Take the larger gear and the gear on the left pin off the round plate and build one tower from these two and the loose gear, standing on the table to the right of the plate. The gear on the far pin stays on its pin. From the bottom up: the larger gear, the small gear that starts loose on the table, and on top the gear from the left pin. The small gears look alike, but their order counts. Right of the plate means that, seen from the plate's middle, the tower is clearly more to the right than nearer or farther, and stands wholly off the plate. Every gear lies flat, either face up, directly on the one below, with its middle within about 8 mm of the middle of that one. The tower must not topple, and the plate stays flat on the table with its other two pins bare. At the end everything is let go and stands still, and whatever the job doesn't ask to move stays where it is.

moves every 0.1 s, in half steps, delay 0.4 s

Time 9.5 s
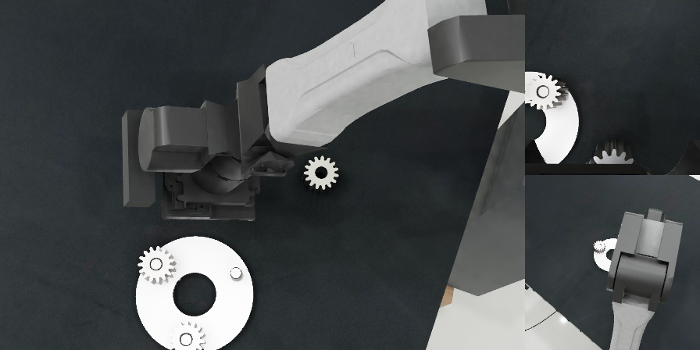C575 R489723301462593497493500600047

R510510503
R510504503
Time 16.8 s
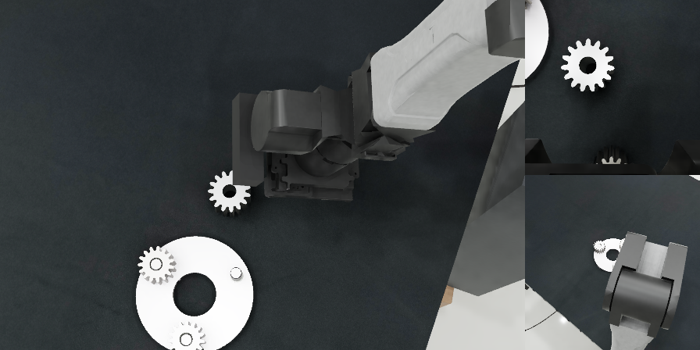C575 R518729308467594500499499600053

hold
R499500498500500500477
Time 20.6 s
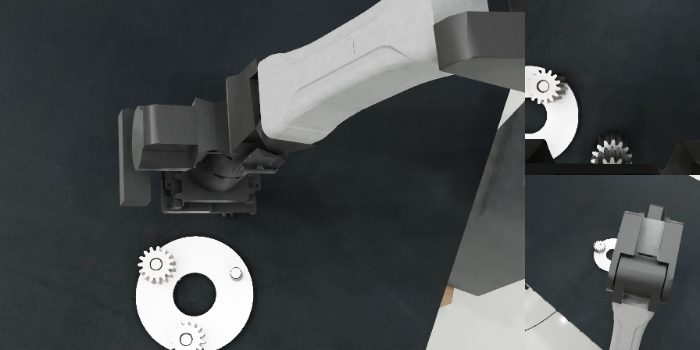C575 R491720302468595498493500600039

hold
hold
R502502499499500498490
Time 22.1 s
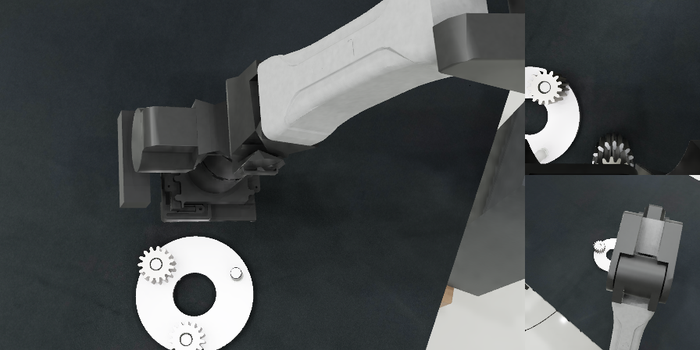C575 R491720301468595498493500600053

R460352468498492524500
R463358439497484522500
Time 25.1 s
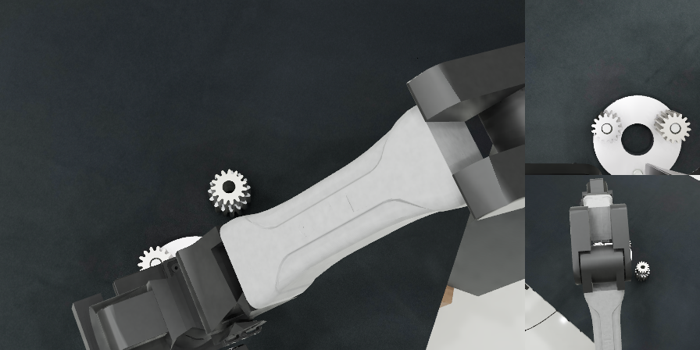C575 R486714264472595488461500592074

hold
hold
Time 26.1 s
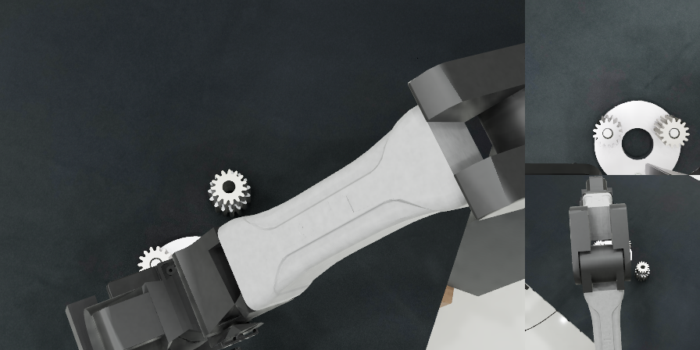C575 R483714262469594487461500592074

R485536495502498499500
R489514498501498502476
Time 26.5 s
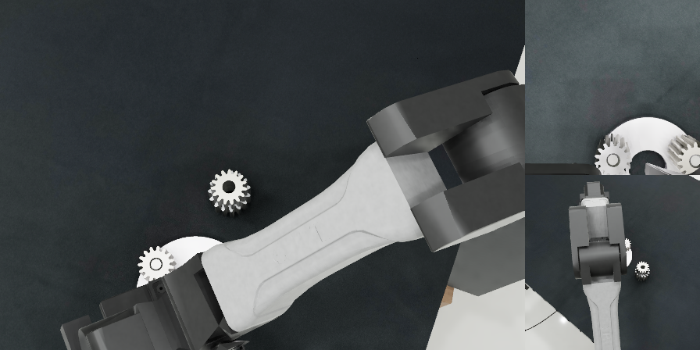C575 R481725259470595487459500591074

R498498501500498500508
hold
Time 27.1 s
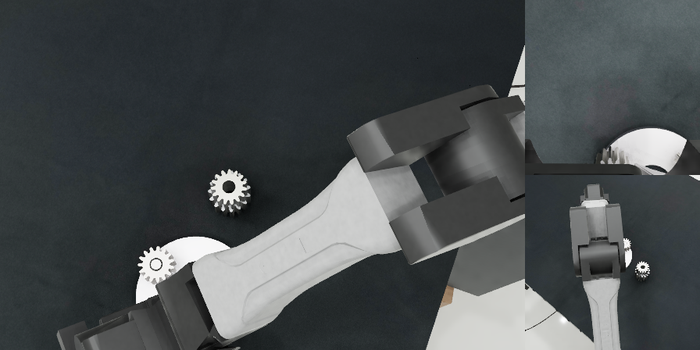C575 R479726259469594487460499591049

R503502503502500499478
R503502503502500499478
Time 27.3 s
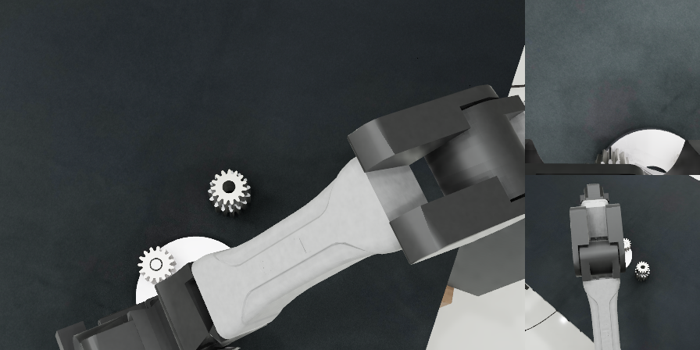C575 R479726258469594487459500591049

R503500503502500499488
R503500503502500499489
R503500503502500499489
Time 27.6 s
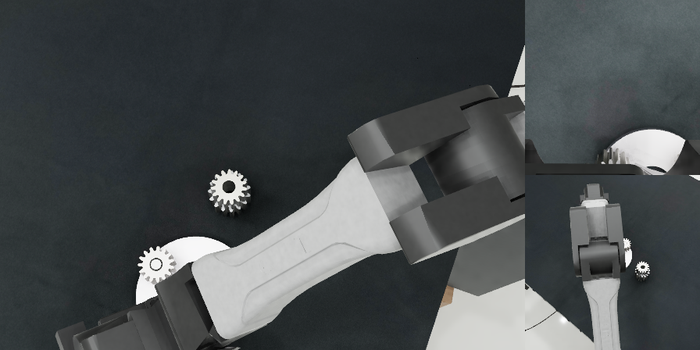C575 R479726258469594487459499591040

R503500503502500499489
R489456498496500508490
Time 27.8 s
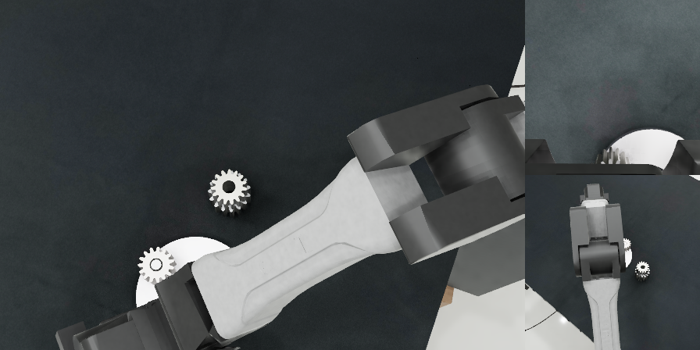C575 R479726258469594487459500591038

R475412490493500515490
R475388490494500517490
R472366489492500520490
R473340491491500522490
R476324492490500521490
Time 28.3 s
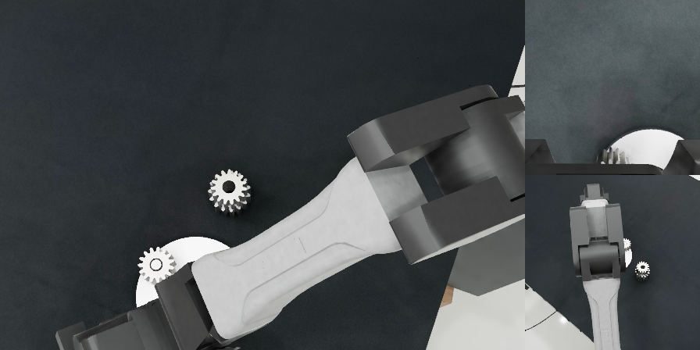C575 R479726259470594487459500591038

R473356491490500521490
R473368518489506523490
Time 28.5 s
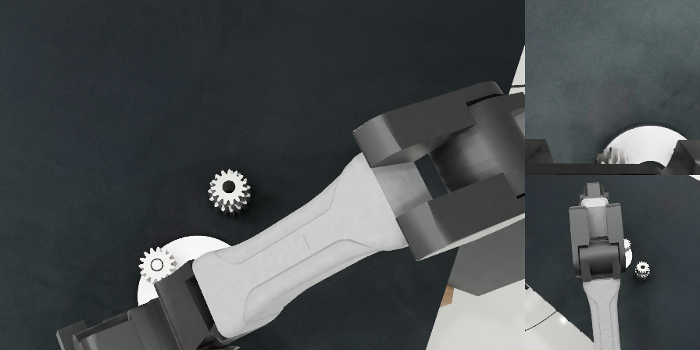C575 R480722259471595487459500591038

R486378550492512520490
R498400577494518517490
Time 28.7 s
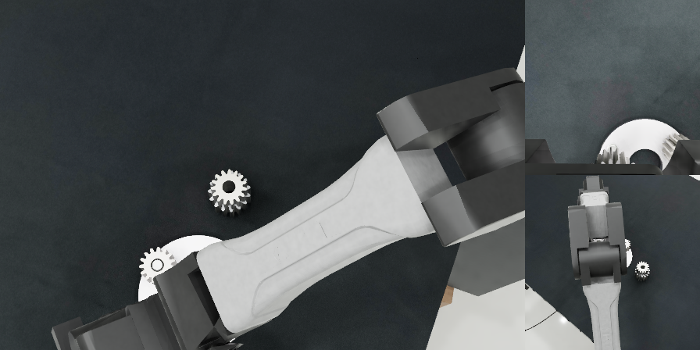C575 R481713260472595487459500591038

R495422598494522517490
R492446595493522515490
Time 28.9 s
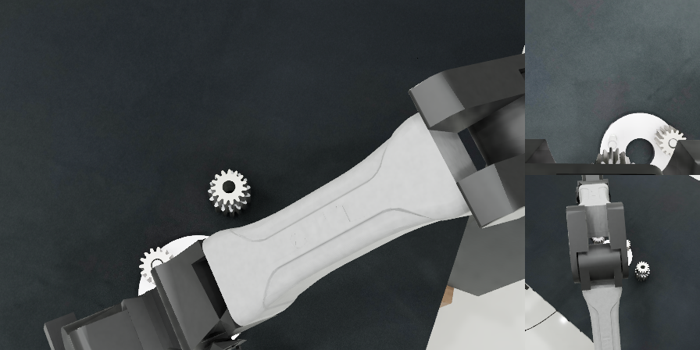C575 R480706259468594486459500591038

R501460591496522512490
R506460587498522511490
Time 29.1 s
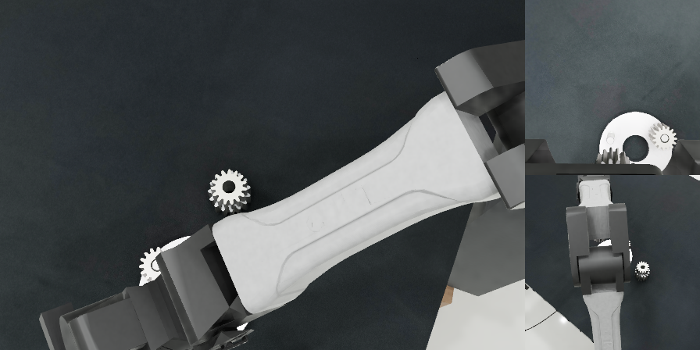C575 R481700263466593486462500592038

R509454588496522512490
R497450561497516514490
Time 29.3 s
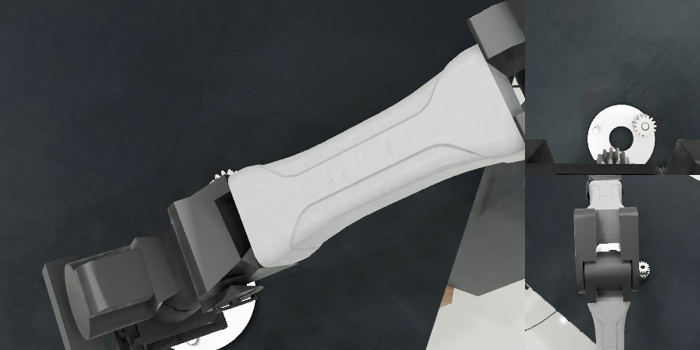C575 R481698272464592488468500595038

R495454563497516516490
R499462568497518516490
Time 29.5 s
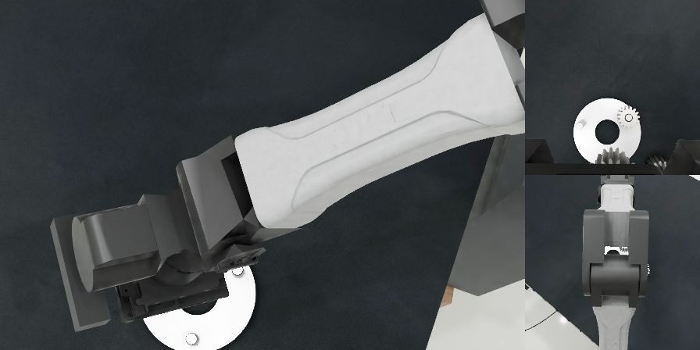C575 R483699279465593490473500596038

R509466582498522511490
R508492574498520507490
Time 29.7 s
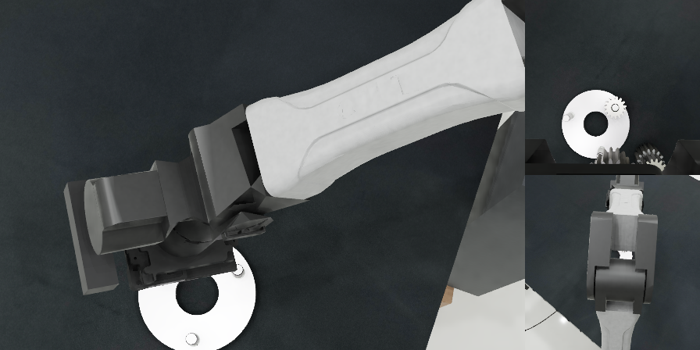C575 R484699285464593492478500598038

R505512556498516507490
R507524536499510504490
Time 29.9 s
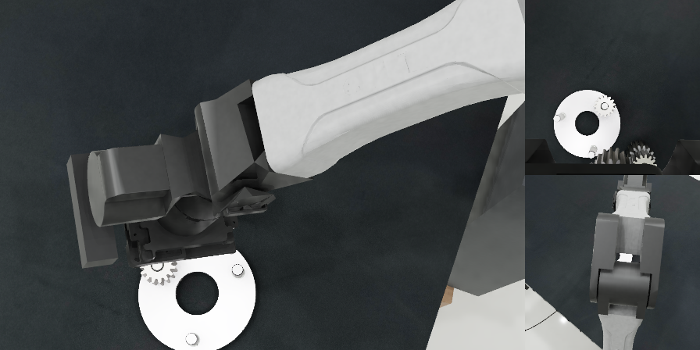C575 R485698289463593493481500598038

R508528529500508500490
R502516523500506500490
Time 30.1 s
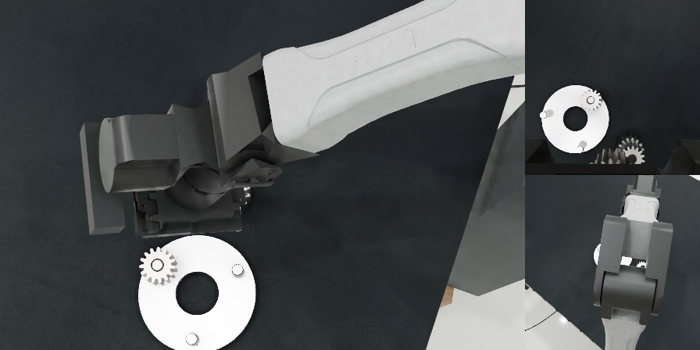C575 R486700296464593496488500599038

R502522518
R505528515499504498490
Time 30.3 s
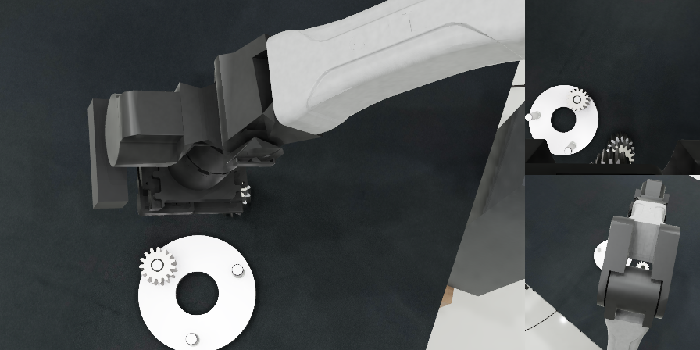C575 R487702298463593496490500599038

R509530512
R509528514501504496490
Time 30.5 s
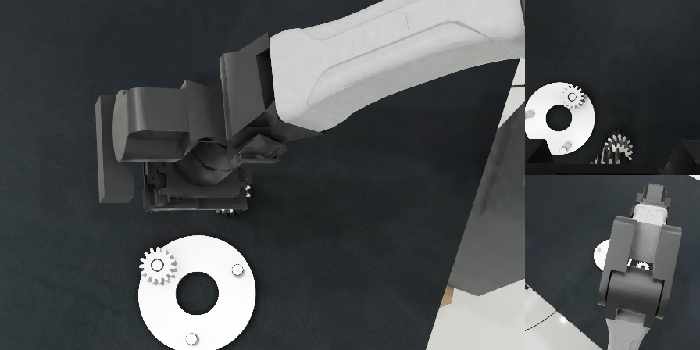C575 R487704299464593497491500600038

R507524512
R504520511
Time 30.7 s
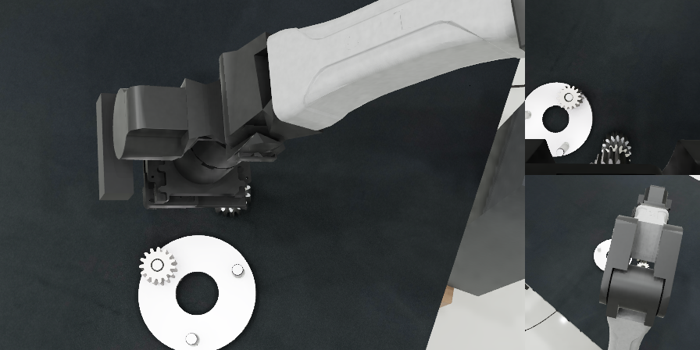C575 R487706300464593497491500600038

R502518512500504500490
R504518511
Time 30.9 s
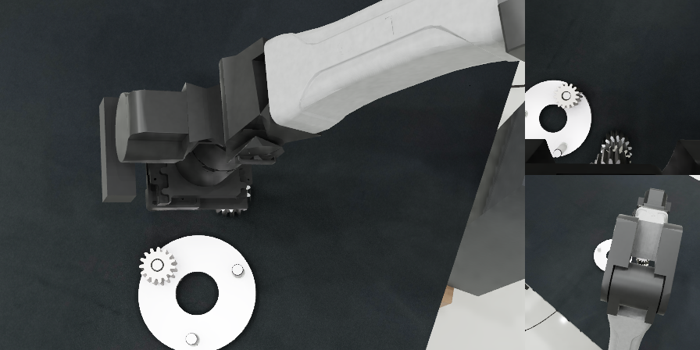C575 R488708300466594497491500600038

R504516511499504498490
R502508512
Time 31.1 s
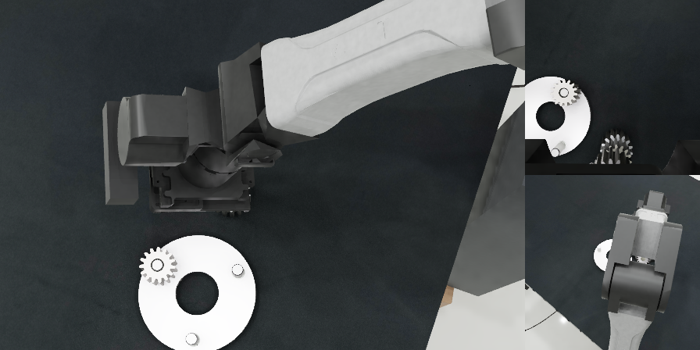C575 R489710300466594497491500600038

R500504511
R500500511
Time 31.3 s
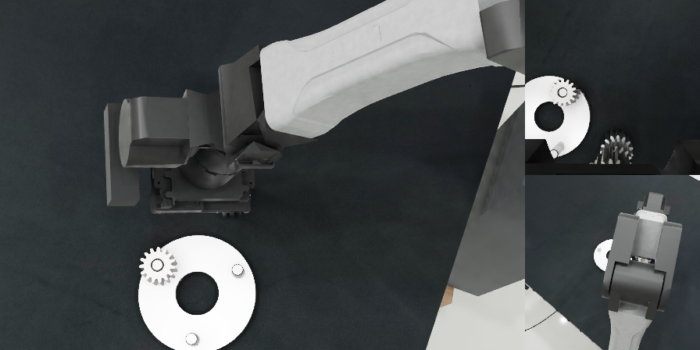C575 R489711300467594497491500600038

R500500511
R500500511
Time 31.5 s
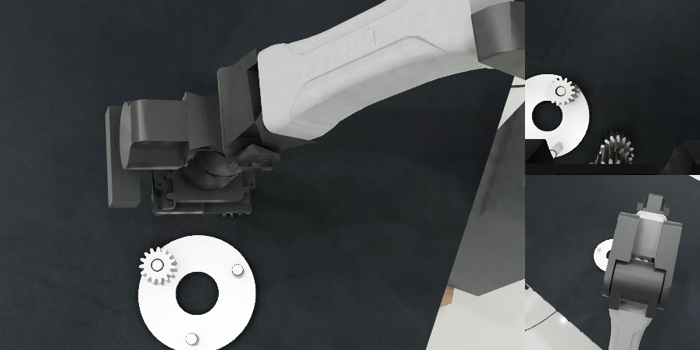C575 R490712300468595497491500600038

R500500511
R500498506
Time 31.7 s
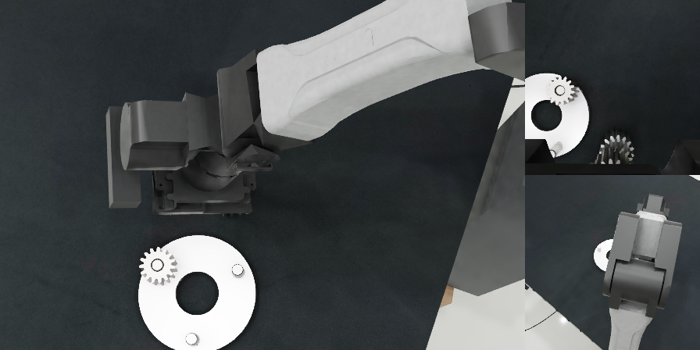C575 R490712300468595497491500600038

hold
R497496499
R497496499
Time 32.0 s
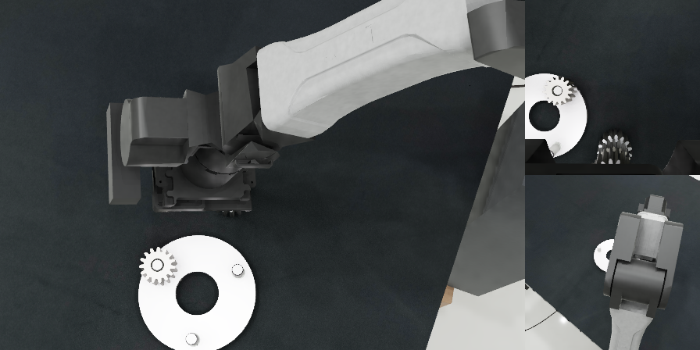C575 R490713301468595498493500600038

R497494499
R497496499
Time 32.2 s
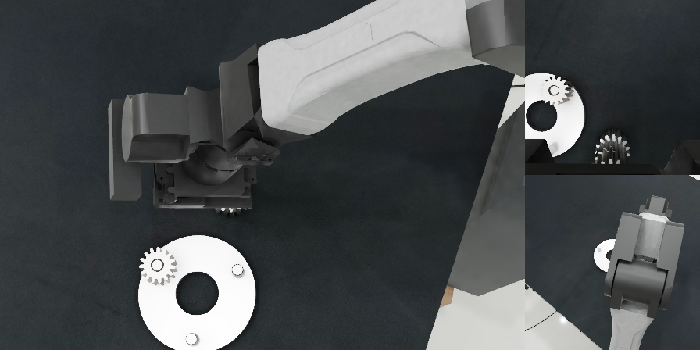C575 R490713302468595498493500600038

R497496499
R497496499
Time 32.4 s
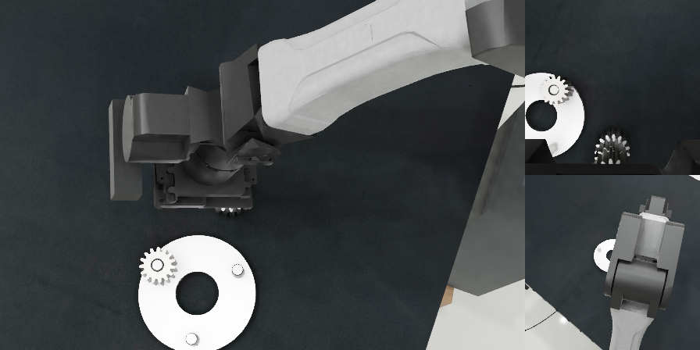C575 R490713301468595498493500600038

R497496499
R497496499
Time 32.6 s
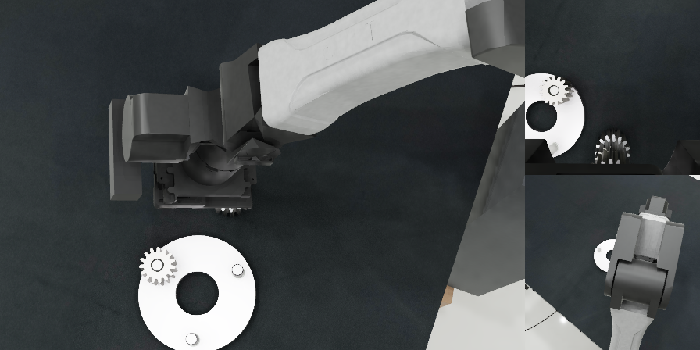C575 R490713301468595498493500600038

R500500500
R502504499499500498490
R502504499499500498515
R502504499501500497515
R503504501501500497512
R503504501
R502504499
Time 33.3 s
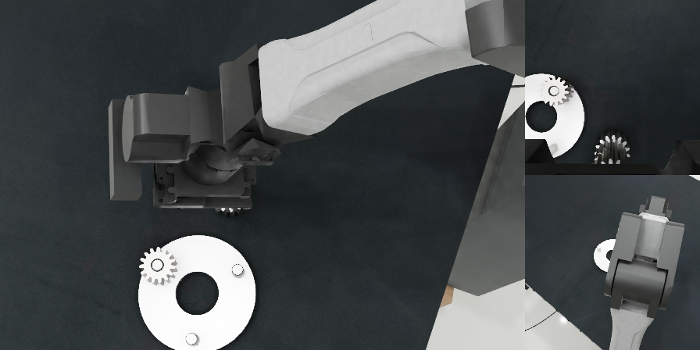C575 R490713301468595498493500600040

R502504499
R502504499
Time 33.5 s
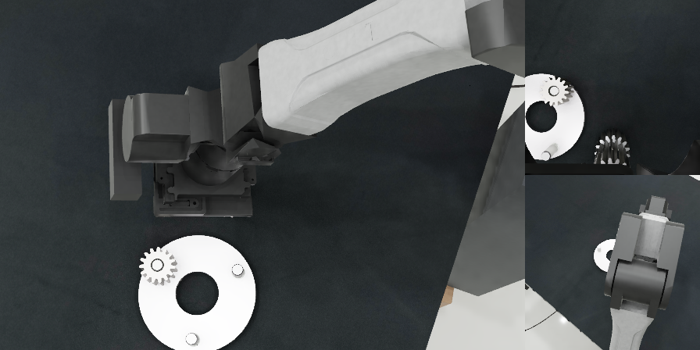C575 R490713301468595498493500600053

R490466497499500509522
R478430497498500518522
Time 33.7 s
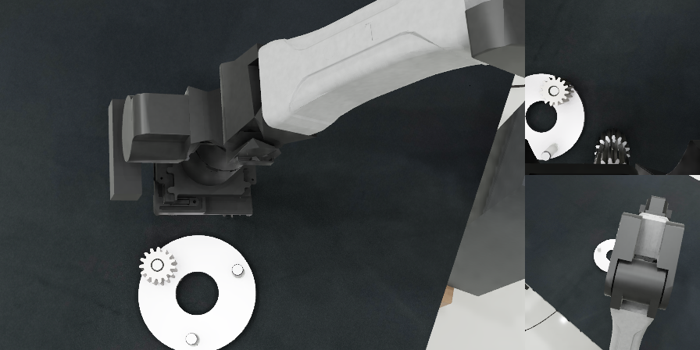C575 R490713301468595498493500600052

R489410498499500520510
R502400499498500518500
R519406499500500511500
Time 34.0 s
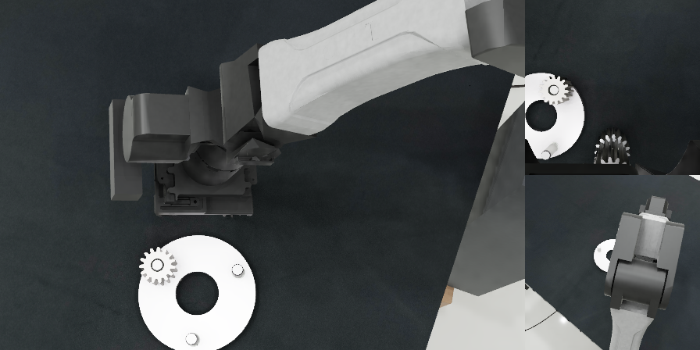C575 R490713302468595498493500600064

R535420502
R528450500
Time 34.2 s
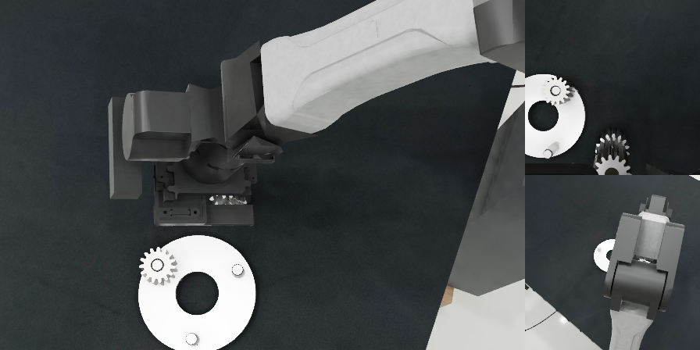C575 R489708301465593498493500600075

R515472499
R508490499
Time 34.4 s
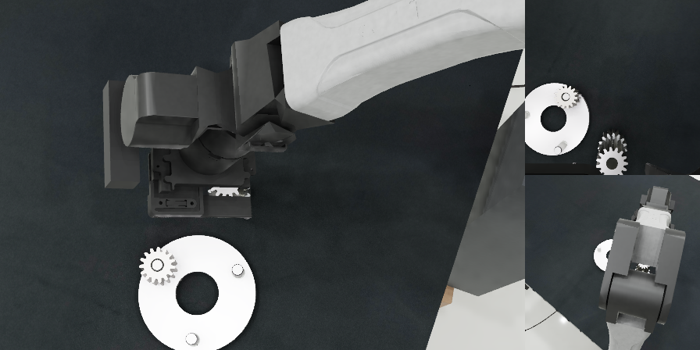C575 R489699301461592497493500600074

R510496498
R510496498
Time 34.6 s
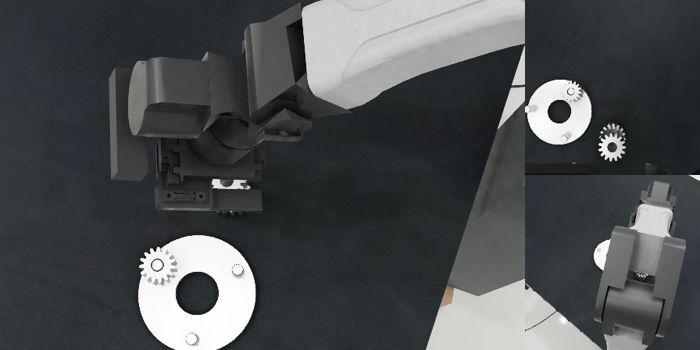C575 R491694302461592497493500600074

R510496498
R508496499
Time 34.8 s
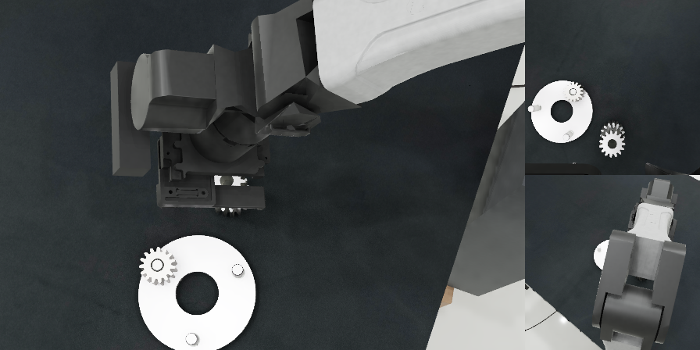C575 R491693302460592497493500600074

R502494499
R499496498
